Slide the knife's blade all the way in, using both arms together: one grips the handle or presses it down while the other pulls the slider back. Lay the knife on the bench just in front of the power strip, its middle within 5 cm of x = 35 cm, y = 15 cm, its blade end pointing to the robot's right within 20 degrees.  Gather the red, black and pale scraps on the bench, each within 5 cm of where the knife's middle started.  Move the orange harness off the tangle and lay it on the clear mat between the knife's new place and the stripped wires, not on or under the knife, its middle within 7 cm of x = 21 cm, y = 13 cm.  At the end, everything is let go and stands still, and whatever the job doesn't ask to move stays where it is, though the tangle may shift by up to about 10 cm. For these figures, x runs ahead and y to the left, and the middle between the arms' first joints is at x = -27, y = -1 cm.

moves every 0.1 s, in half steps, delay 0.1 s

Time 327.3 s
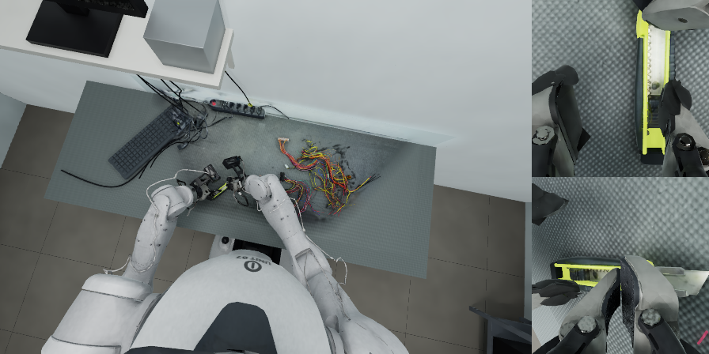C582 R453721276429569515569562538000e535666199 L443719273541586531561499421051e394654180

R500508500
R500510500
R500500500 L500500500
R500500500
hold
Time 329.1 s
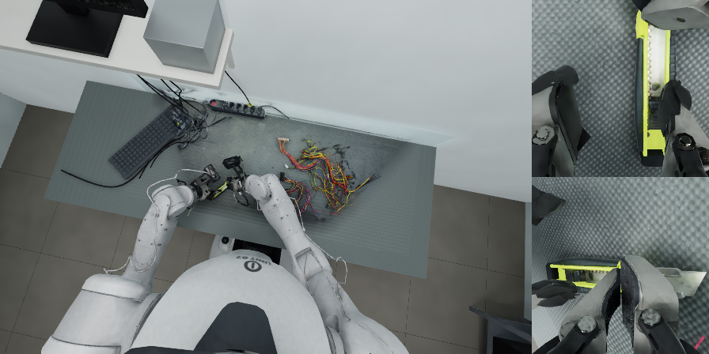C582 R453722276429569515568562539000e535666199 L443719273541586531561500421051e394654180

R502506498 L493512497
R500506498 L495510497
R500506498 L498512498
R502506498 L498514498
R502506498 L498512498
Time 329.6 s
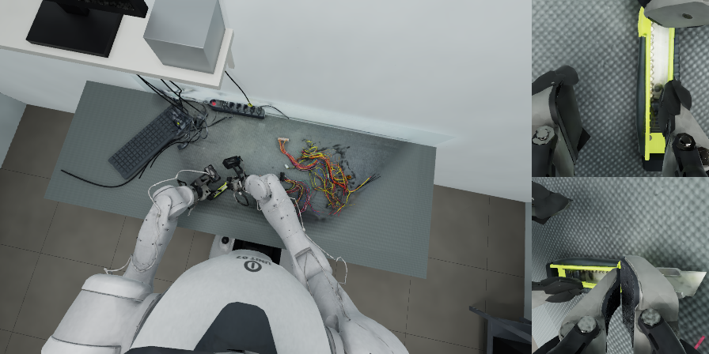C582 R453722276429569515568562539000e535666199 L442722273541586531561500421051e395654180

R502506498 L498510500
R502506498 L500500500
R500506498
R502506498
R502506498
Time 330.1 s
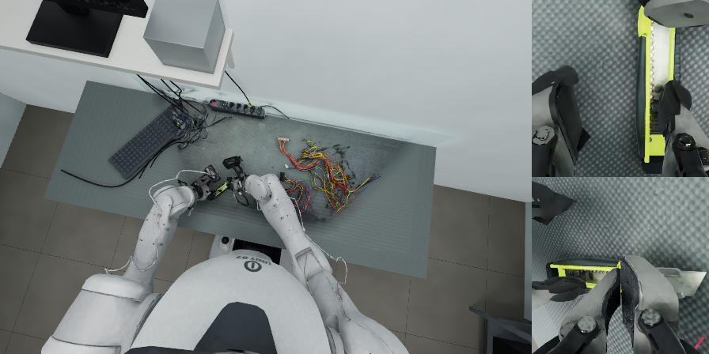C582 R453722276429569515568562539000e535666199 L442722273540586531562500421051e395654180

R502506498 L491504494
R502506498 L483506487
R502506498 L476506482
R502506498 L471506479
R502506498 L469506480
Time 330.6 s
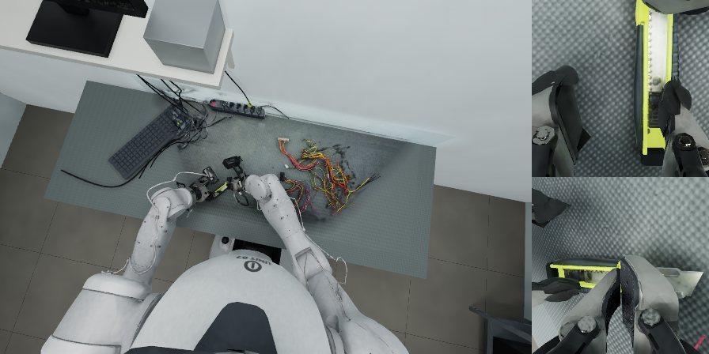C582 R453722276429569515568562539000e535666199 L440722271542585532562499421051e393652178

R502506498 L470506482e473478487
R502506498 L477506486e474480493
R502506498 L484492491
R502506498 L490478492
R502506498 L493482497
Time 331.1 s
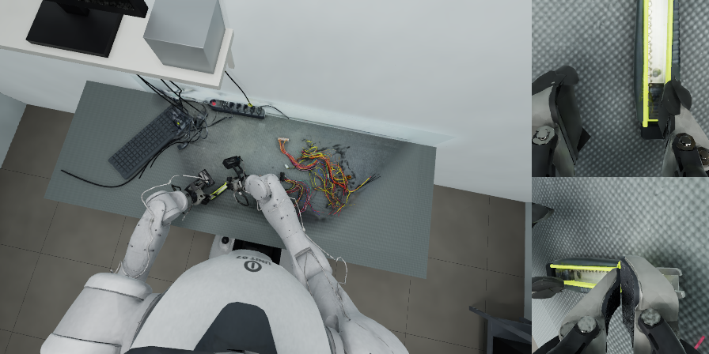C582 R453722276429569515568562539000e535666199 L437720268541586530562499421051e389649176

R502506498 L496492503
R502506498 L494500501
R502506498 L494500501
R502506498 L494500501
R502506498 L496500501
R502506498
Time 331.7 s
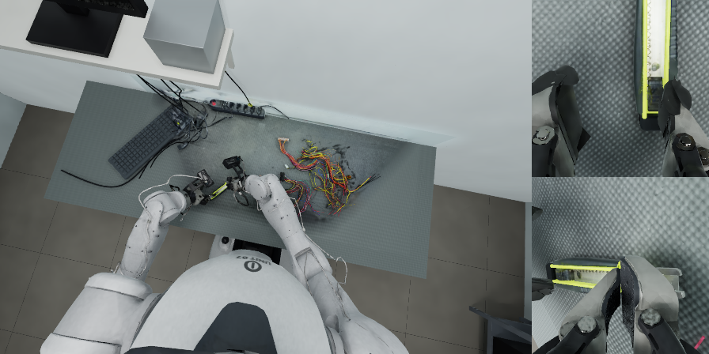C582 R453722276429569515568562539000e536666199 L436719268541586531562499421051e389649176

R502506498
R502506498
R511482496
R523460493
R545452491509490492500 L516500501494500509500
R562458485515478485500 L535500503487500519500
R587472478521468471514 L564492512484502522500
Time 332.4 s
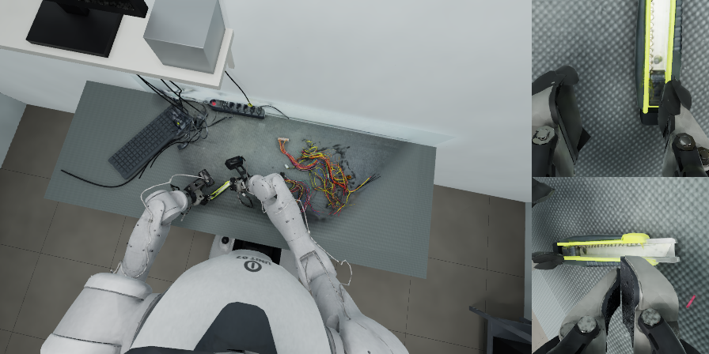C582 R462715273432573512569556546000e543667197 L438720267533591526563500422051e391651179

R604480477525462464506 L566494515480502524500
R615492475524462458505 L557502517487502517500
R619500474520466455500e597480515 L538514515494502509500e511516555
R619502472518466456506e601472516 L522524506493502507500e495506546
R623504473520466455506 L511526506494504509500
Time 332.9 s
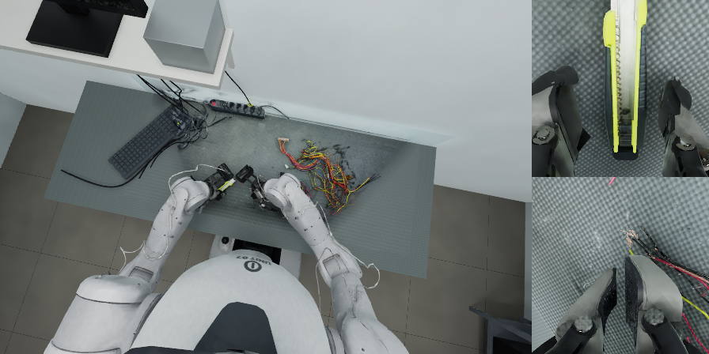C582 R492714266460591509562519576007e562664199 L448723269518597515562500422051e397659192

R602512477515470462506 L509514504497502505460
R580520480510474467500e564468514 L507504503500500502460
R552532485502478477500e546468525 L502500502500500500463e481492516
R535540493496482482500 L502500502500500500470e476490521
R516524499496492493500 L500502502500502502470
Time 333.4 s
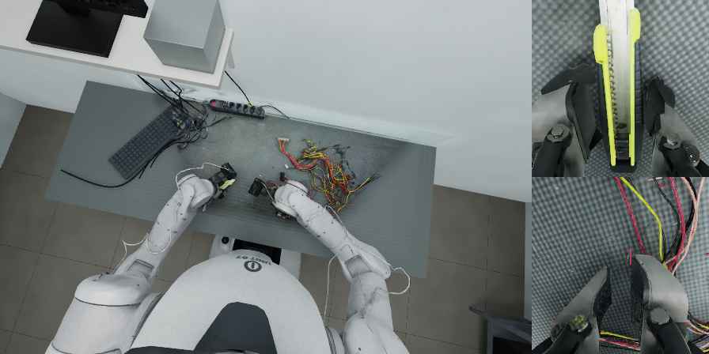C582 R511721261483598509546500589012e576658201 L448725270516598513562500422031e396659197

R502506502e506494509 L504500501500502500470
R496498503e511488514 L501476504
L498452509
L497436535506518501490
L501436555508538500490e446468584
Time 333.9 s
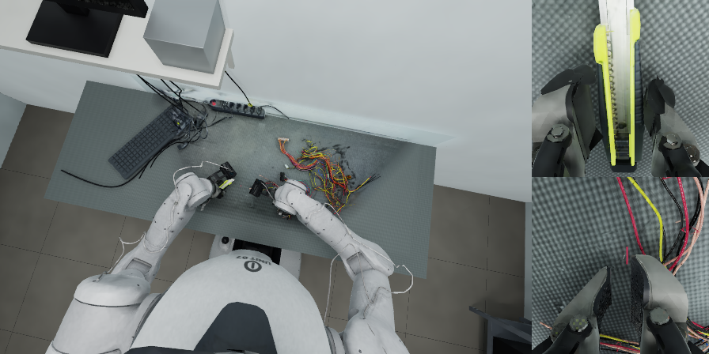C582 R511722261483598508545500589012e578656204 L449718271517598511557500418031e393657201

Re519478523 L499450555508536500490e439460590
Re522472528 L491466547507530503490
R507498505 L496486521502516502490
L496496511e487488517
Le488490511
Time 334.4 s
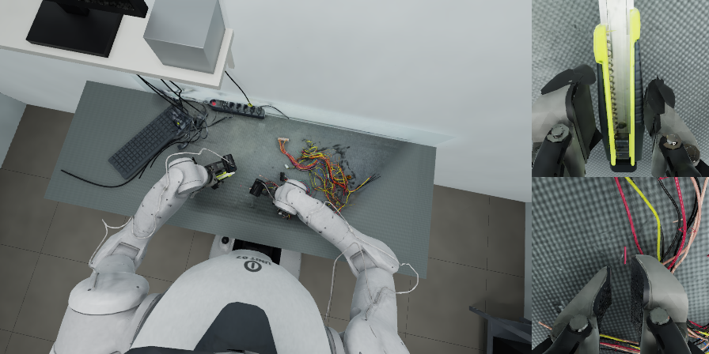C582 R511721262484598508545500589012e580654206 L449710280520597512539503408031e387653213

hold
hold
hold
hold
R502506500
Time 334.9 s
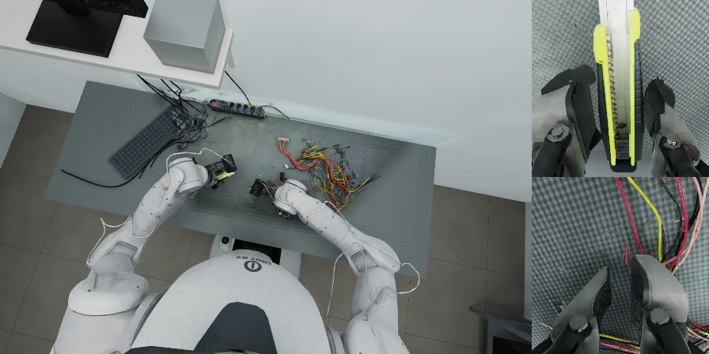C582 R511722261484598508545500589012e581653207 L449710280520597512539503408031e385652214

R502512500
R504512499
R504514497e509484516
R502514498e510482520
R509512502
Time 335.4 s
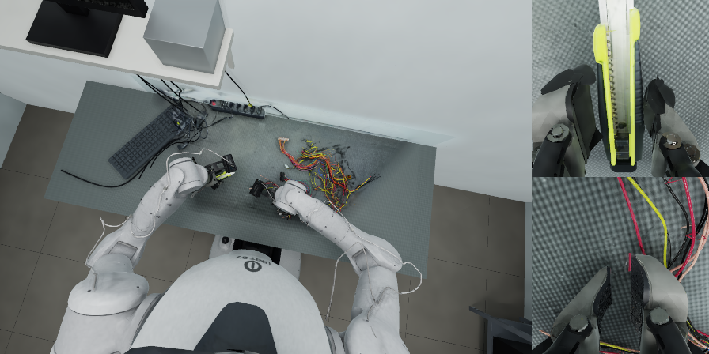C582 R511724261483598508545501589012e581652208 L448710280520597512539503408031e385652215

R504510501
R502510500
R500512500e503488514
R500512498e503486516
R504510501
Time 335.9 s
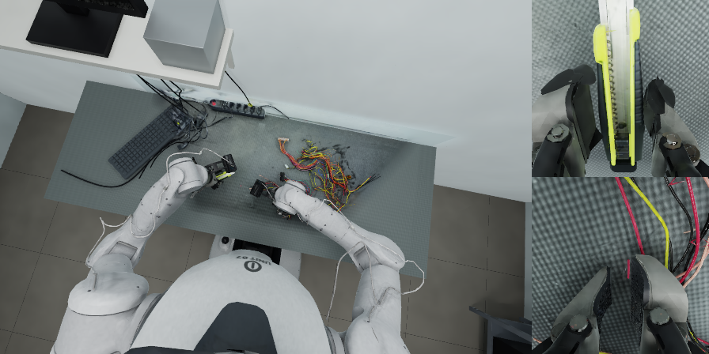C582 R511726261483598508545501589012e582650210 L448710280520597512539503408031e385651215

R500500500
hold
hold
hold
R498504500500498500496
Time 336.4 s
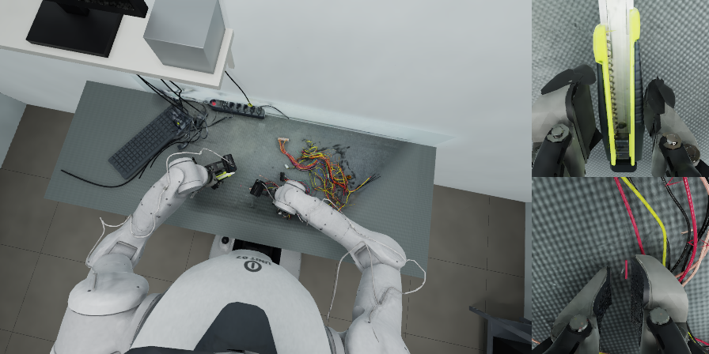C582 R511726261483598508545500589012e582649211 L448710280520597512539503408031e385651215

R498508500
R500506500500500502489
R499506496500500502491
R501494496
R501482494e511482514
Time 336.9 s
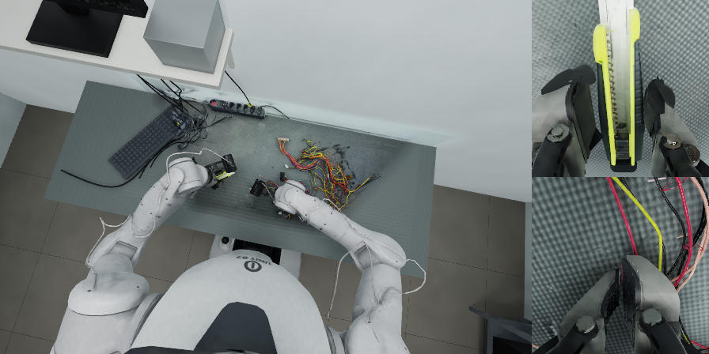C582 R511726262482598509545500590001e583648211 L448710280520597512539503408031e385651215

R499448494e518472519
R500420498
R496446501
R499480504
hold
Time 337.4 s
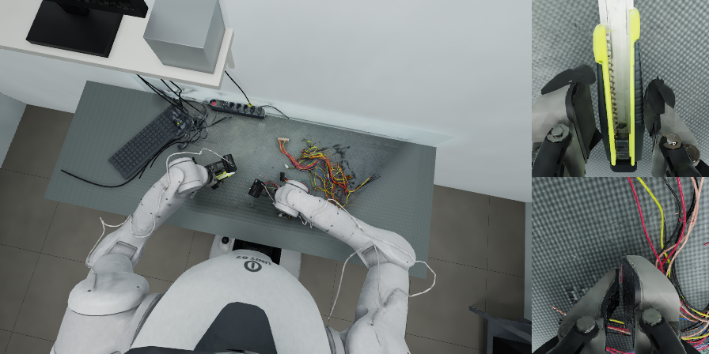C582 R510716260482598508544500590001e586644213 L448710280520597512539503408031e385651215

hold
hold
hold
L508498527504516501490
L515496556507532503490
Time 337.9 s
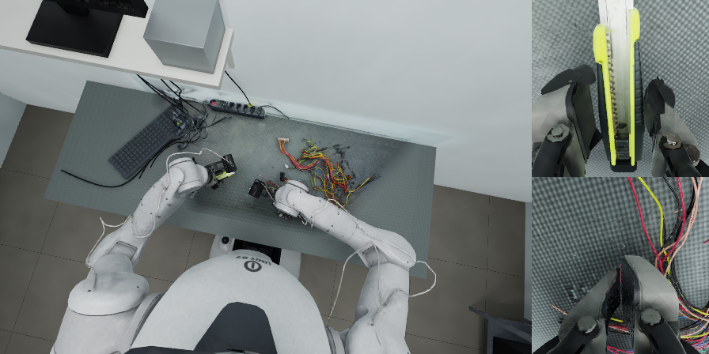C582 R510715260482598508545500590000e584644215 L449710281520597512534504406031e387651219

R470500502 L530496590511548502490e511474596
R438502504e460496543 L543500610515560503490e523466612
R398502508500502502500e429500561 L549506621520542506490
R380500514 L563510620519520502490
R367500510 L581518606516514501490e579488578
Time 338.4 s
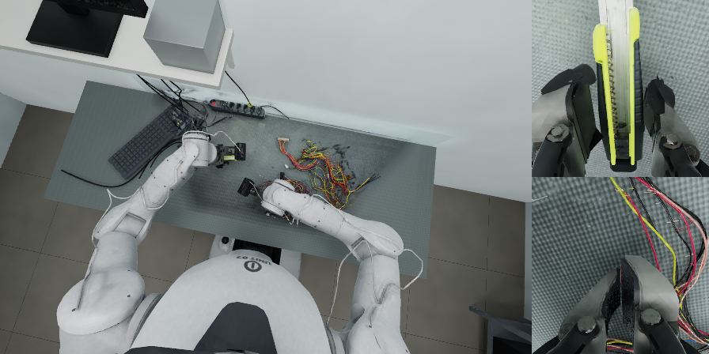C582 R493715262482598509547500588000e573645222 L460712308523596517497518402031e396647239

R367502510500502502500 L582522604517512503490e579474580
R367502510 L580524604517514503490
R367502508e378486533 L578524605517514503490
R387508506500502500500e393480524 L549526592509508502490
R408514510 L527526582
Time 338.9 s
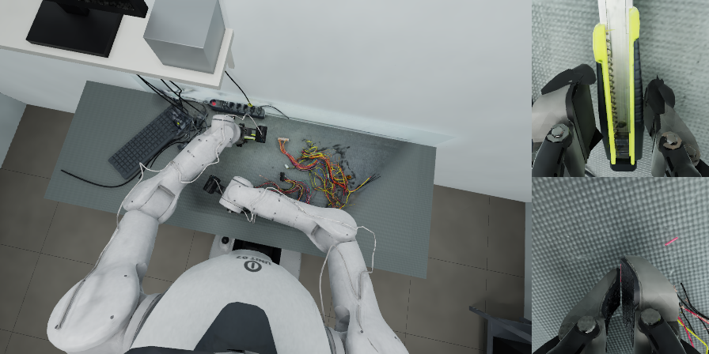C582 R460716265481598509548501588000e546646230 L480719334525593527486531406031e417641255

R436534507 L505526556e570452541
R451548502 L501524526
R479546498 L494516509501500504520
R491534496 L498504500500500502520
R495516497500500500514 L502498500500500502517
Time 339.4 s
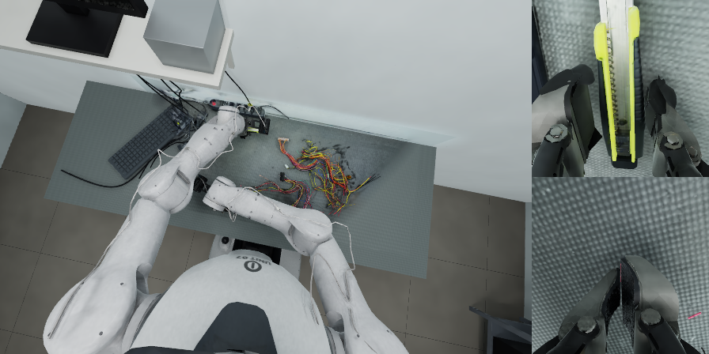C582 R451725266482598510549500587000e531645230 L480724341524593527486531406046e429634262

R495504497500500500514
R496500499502498502510 L504500499
L504500499
hold
hold
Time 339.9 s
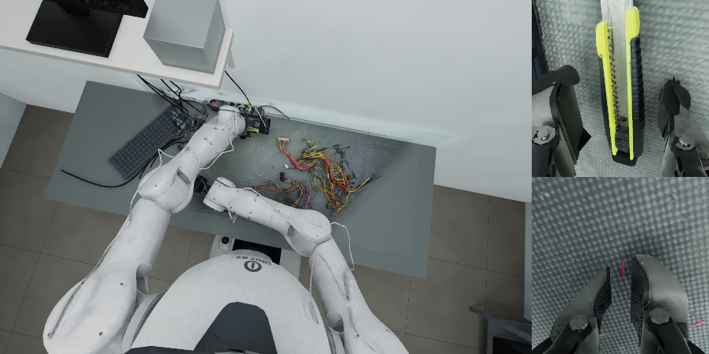C582 R450725266481598510548500588012e531645229 L481723341523593527486531406050e428635261

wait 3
L498472492
L497446484
L490422461500484490500
L479412437498468482500
L470408424500460478500e390536441
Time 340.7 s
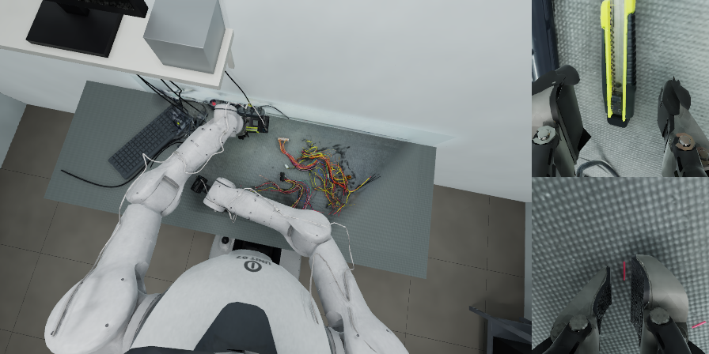C582 R450725266481598510548500588012e531645229 L477709334523593529500530405050e414639256

L465408419500456478500e401522443
R504476501 L443416422498458480500
R509450504 L430424426500460478500
R526442517 L406442439500466478500
R542448524500496500500 L395456444500474478500
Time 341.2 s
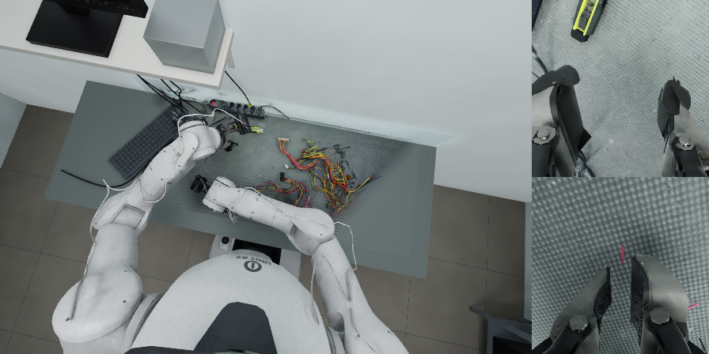C582 R452718266481598510548500588012e536643231 L462688317529588538542524412050e388640239

R573470538500492498500e563470530 L380464453500474480500e380442410
R590484549500490498500e575468528 L380466453500474480500e385422405
R610494559501490496500 L376468454500474482500
R610496557502488498500 L378470451500474482500
R612496557502488498500 L378472449498474482500
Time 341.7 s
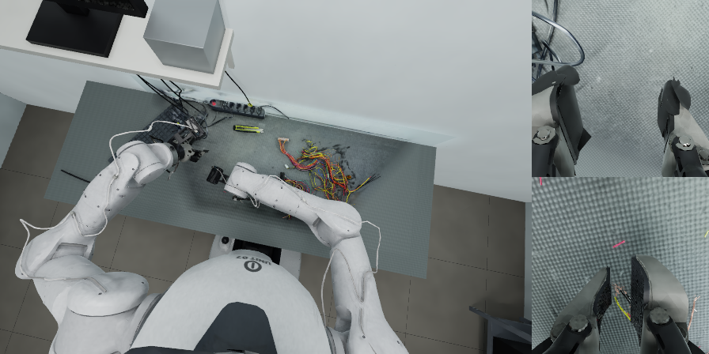C582 R475715277482598507539500592012e552638236 L433677307537580548566513426050e365627214

R612494557500490498500 L377474447496474482500
R609494555500490498500 L377474447498474482500e516530356
R610494557502490498500 L381474455498472482500
R591508549502492498500 L421478471499480486500
R573520540500496498500 L448486484500486492500
